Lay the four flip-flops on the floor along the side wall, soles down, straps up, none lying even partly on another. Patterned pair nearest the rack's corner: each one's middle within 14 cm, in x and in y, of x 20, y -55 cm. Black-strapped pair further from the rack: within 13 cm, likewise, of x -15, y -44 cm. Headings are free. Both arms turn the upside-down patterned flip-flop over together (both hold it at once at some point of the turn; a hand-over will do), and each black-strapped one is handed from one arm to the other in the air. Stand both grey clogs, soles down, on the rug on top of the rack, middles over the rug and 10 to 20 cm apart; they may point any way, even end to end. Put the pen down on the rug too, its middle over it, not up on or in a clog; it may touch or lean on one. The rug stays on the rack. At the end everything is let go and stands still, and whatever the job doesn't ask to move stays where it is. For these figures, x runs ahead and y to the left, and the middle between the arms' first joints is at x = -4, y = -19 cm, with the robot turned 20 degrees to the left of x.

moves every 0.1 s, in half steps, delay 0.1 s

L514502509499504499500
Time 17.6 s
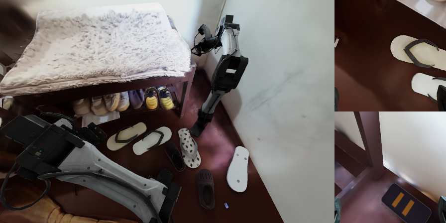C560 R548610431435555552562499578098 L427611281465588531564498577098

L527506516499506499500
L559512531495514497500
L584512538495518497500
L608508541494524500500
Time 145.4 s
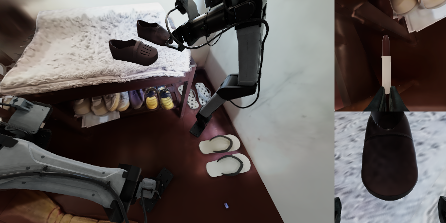C560 R509565370432556548558500581098 L403586289452569554584554506006

L589340592575482503495
L590348589575482495495
L590352586576482492495
L585358587577484488495
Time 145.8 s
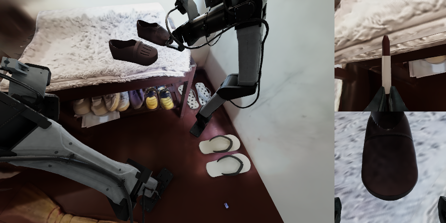C560 R509565370432556548558500581098 L411569309449550570584548527006

L580370584575484482495
L577386581572484473495
L569396584571484472495
L552420580563486468495
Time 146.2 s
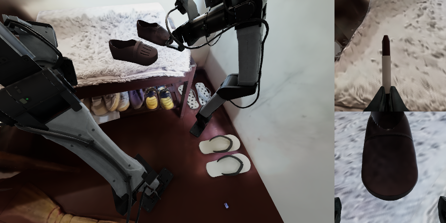C560 R509565370432556548558500581098 L422555330450529582586528543006

L540446572553486466495
L527466551540488470495
L522472534531490475495
L517470507524492484495
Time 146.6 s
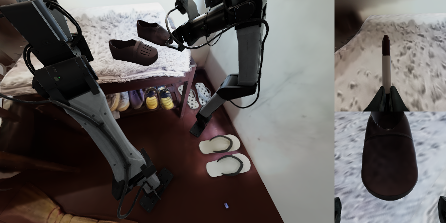C560 R509565370432556548558500581098 L426554344450521584586506550006

L516462491519496494495
L517458480516498500495
L518456478513500502495
L520458477513500502495
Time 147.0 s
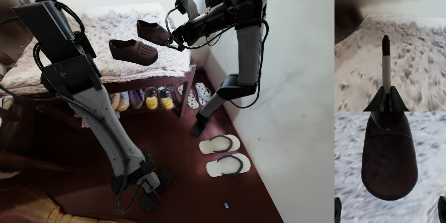C560 R509565370432556548558500581098 L425555346448521583585501552006

L521456479513502502495
L521458479511502504495
L520458477510502505495
L518460478510502505495
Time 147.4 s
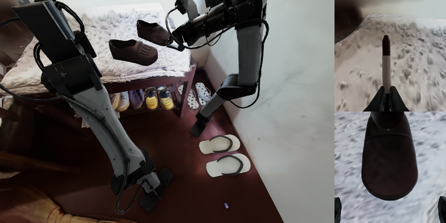C560 R509565370432556548558500581098 L426553346449520583585500553006

L515466481507502505495
L512480487
L504494496
L500506503
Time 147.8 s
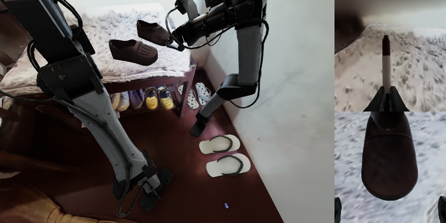C560 R509565370432556548558500581098 L428548342448515584585500553006

L497510505
L497510505
L497510505
L497508505
L497508505
L497508505
L497506505
L497506505
L494514508496500498509
L492522512495500497500
